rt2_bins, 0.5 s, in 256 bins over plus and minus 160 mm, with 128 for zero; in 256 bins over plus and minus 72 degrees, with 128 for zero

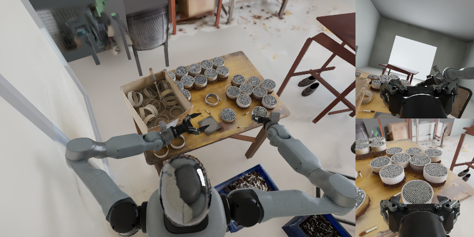R 552 -535 45, 77 -16 -62, -19 -98 1, 100. L 464 -157 205, 29 -95 8, -93 -26 27, 100. Camera -108 15 1159, 53 -3 -85, -9 -100 -3

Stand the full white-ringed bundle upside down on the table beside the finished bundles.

0 88 136 163 128 128 128 0 128 128 128 128 128 128 0
